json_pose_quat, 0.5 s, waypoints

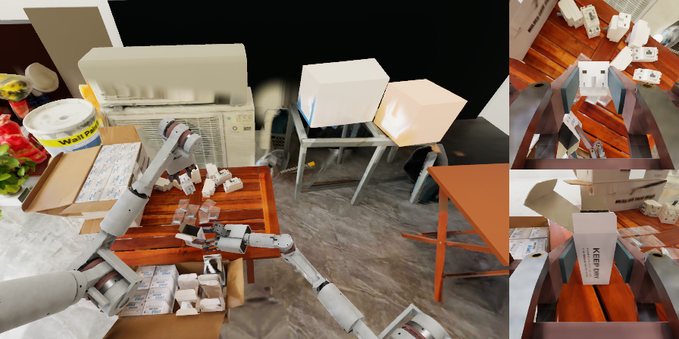R 551 195 63, 27 90 -34, 96 -28 0, 38. L 697 246 200, 36 14 -92, 58 -81 10, 32. Base. Camera 115 0 818, 71 0 -70, 0 -100 0
{"right": {"position": [0.551, 0.195, 0.063], "rotation": [0.343, -0.656, -0.491, -0.459], "gripper": 0.038}, "left": {"position": [0.697, 0.246, 0.200], "rotation": [0.012, -0.931, -0.309, -0.196], "gripper": 0.032}, "base": [0.000, 0.000, 0.000]}

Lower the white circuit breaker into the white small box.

{"right": {"position": [0.552, 0.195, 0.063], "rotation": [0.344, -0.656, -0.490, -0.460], "gripper": 0.035}, "left": {"position": [0.578, 0.231, 0.208], "rotation": [0.007, -0.810, -0.547, -0.209], "gripper": 0.021}}
